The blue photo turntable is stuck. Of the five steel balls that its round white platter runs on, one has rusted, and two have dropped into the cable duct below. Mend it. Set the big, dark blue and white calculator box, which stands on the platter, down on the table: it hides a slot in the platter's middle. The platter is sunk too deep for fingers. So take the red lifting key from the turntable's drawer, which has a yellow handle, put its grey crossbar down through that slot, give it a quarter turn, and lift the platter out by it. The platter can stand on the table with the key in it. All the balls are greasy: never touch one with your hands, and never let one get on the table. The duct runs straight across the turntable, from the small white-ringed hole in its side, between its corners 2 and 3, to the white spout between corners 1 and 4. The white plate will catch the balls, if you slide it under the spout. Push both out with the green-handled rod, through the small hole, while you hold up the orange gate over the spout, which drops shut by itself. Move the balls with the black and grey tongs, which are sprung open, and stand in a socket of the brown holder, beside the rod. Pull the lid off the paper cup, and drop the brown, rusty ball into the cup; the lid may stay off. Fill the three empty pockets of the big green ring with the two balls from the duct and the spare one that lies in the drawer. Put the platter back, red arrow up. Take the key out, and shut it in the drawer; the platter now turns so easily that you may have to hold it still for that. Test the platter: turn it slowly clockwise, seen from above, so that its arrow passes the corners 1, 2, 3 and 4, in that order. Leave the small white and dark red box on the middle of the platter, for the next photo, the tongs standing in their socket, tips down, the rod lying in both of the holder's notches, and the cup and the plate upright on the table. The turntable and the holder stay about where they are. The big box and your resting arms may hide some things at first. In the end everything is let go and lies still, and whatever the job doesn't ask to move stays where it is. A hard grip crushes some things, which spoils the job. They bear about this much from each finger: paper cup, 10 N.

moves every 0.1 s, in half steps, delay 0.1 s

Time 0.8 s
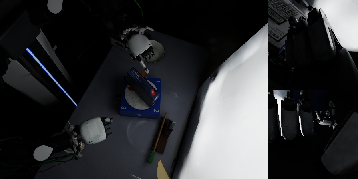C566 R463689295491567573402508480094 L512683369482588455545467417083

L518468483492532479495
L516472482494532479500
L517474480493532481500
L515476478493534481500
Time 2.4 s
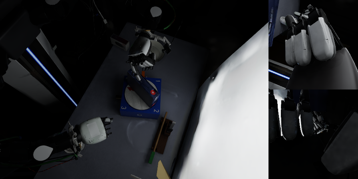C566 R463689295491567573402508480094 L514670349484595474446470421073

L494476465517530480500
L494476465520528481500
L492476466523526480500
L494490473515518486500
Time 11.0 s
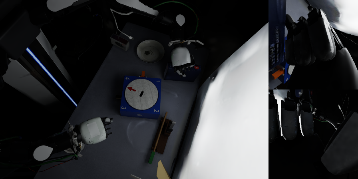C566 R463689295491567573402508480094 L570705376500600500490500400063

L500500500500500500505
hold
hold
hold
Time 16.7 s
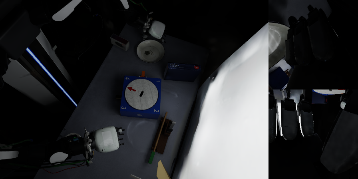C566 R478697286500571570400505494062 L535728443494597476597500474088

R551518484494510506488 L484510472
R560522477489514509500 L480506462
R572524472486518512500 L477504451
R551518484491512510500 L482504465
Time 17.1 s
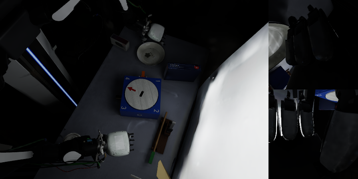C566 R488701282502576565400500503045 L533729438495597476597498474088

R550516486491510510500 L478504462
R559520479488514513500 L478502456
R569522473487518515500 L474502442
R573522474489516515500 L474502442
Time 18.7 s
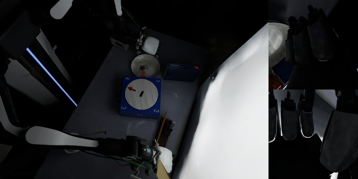C566 R524714265495587549408477532045 L524729415495597476597498475088

R509518497 L490504486
R508516496497502501500 L489504488
R508516496497504501500 L490506486
R507516498 L490506486
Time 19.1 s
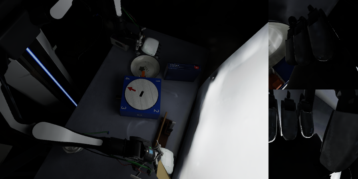C566 R526717264495587548409476534045 L524729413495597476597498475088

R507512498 L491506489
R504506499 L490506491
L492504493
L492504493
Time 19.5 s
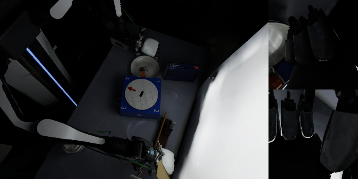C566 R526718264495588548410475535045 L523729412495597475597498475088

L491504495
L493504496
L493504496
L495504496
L494504498
L496502499
hold
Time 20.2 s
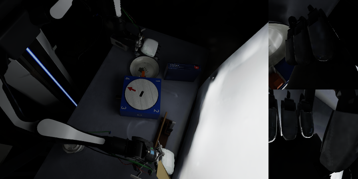C566 R527718264495588548410475535045 L522729412494597475597499475088

hold
hold
hold
R495516503 L505472510
R492530504 L508444521
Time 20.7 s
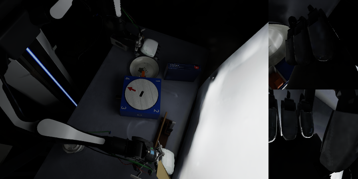C566 R527719263495588548410476535045 L522729412493596474597500475088

R491528501 L512446521
R493526502 L514442496495496494500
R496528505 L506442466487492496500
R496526505 L497448455482494497500
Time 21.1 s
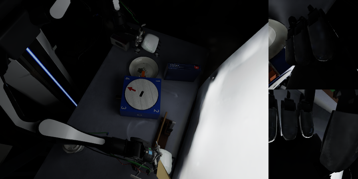C566 R525724264495588548410476535045 L522721412493596472597500476088

R495516503499500502460 L495458448480492498460
R498506499499500502460 L494464444478490497460
R500500500500500500472 L494468439478490497465
R502498501500502500489 L492470439477492499481
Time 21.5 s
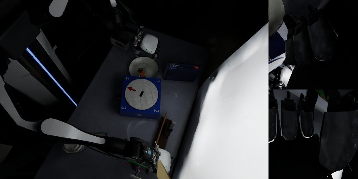C566 R524727264494588548410475535016 L519714400493591459598498480060

R502498501500500500489 L493470435475492501492
R501498498500500500489 L496470440477492501500
L495470442479492502500
L498472447480494502500
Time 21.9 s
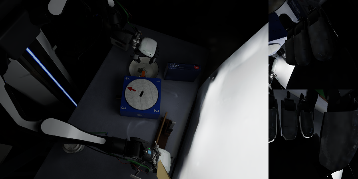C566 R524727264494588548410475535016 L516710388493583445599498485047

L498476453483494501500
L500480466487494500500
L499486477492496500500
L503492482492496500500
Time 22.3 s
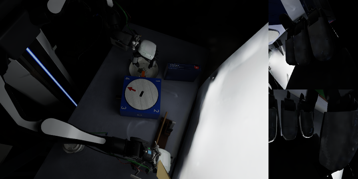C566 R524727264494588548410475535016 L515706379492576436599499488047

L505500485494496500500
L506502487494496500500
L507500490496496499500
L509500492496496499500
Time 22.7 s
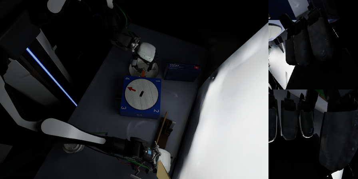C566 R524727264494588548410475536016 L513707375491573432599501488047

L509500492496496499500
L507500492496496499500
L509498497
L510498503
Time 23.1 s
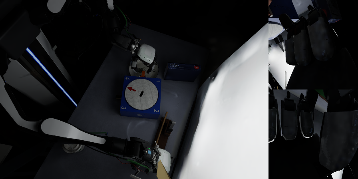C566 R524727264494588548410475536016 L513707372491571430599501488047

L510496507
L510496507
L510496507
L510496507
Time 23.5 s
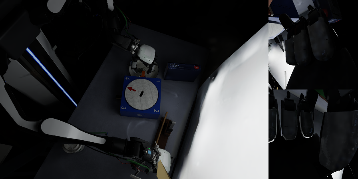C566 R524727264494588548410475536016 L513707372491571430599501489047

L509498505
L505498504
L503498503
hold
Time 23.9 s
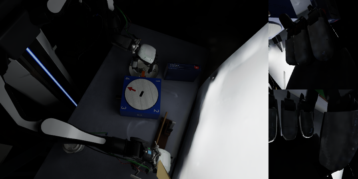C566 R524727264494588548410475536016 L514707372493571430599500490047

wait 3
R501480503 L500516500
R500460500 L500532500
R489460476 L499544502
R475468452 L498548499
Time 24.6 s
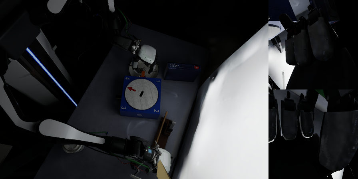C566 R524724264494588548410474536015 L515710372494570429600500491047

R463484432500498500490 L498530499503502499460
R457494422 L500514500503502499460
R467500437 L500502500500500500469
R463504443500500500490 L500502500500500500488
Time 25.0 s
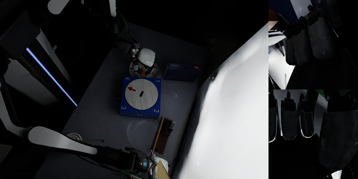C566 R519720254493588548409475533015 L514714372493571430600500490015

R460502441500496500490 L500502500500500500490
R467502452 L499500502500500500490
R458504466498488499490 L499500502500500500490
R455506488500478500490
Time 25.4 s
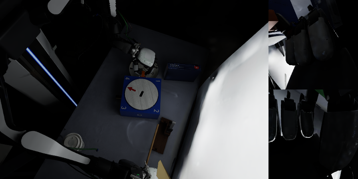C566 R513721244492588547408475530015 L514714372493571429600500490015

R456508501504478501490
R466506508501482503490
R475504513500486500490
R481504519500488500490
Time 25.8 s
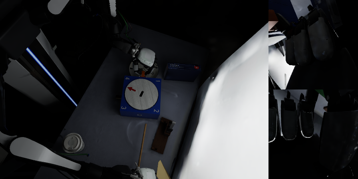C566 R506722244485588545405475517015 L514715372493570429600500490015

R485504521502490501490
R487502515502492501490
R491500514
R496500513
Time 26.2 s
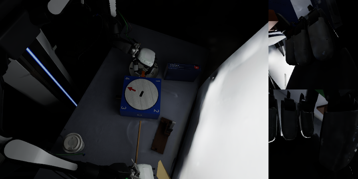C566 R504722247482588545404475511015 L514715372493570429600500490015

R500500515
R501500511
R500500506
hold
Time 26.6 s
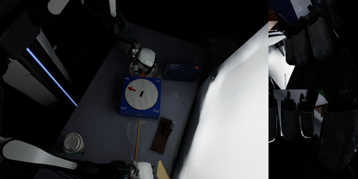C566 R503723249482587545404474511015 L514715372493570429600500490015

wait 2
R498502512 L502488501
R497504522 L502474501
R500504527 L502464501
R502502528 L500466500
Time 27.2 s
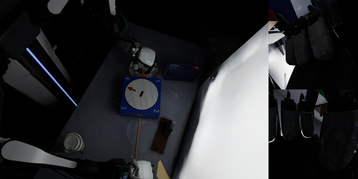C566 R503723251482587545404475511015 L514712372493571430599500490015

R502500520 L502474501
R501500517 L502486501
R502500515 L502494501
R502500515
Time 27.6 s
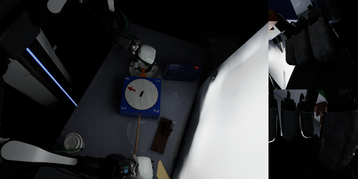C566 R503723255482587545404474511015 L514708372493570429599500490015

R501500517
R501500517
R501500517
R502498513
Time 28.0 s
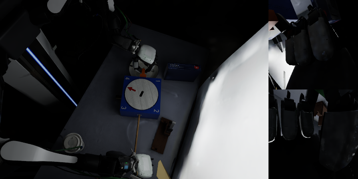C566 R503724257481587545404474511015 L514708372493570429599500490015

R501498509
R501498504
hold
hold
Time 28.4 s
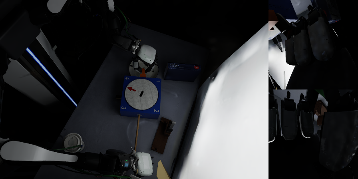C566 R503724259481587545404474511015 L514708372493570429599500490015

hold
R504500522
R507500546
R511500564
R513500573501494498490
R512500577501492498490
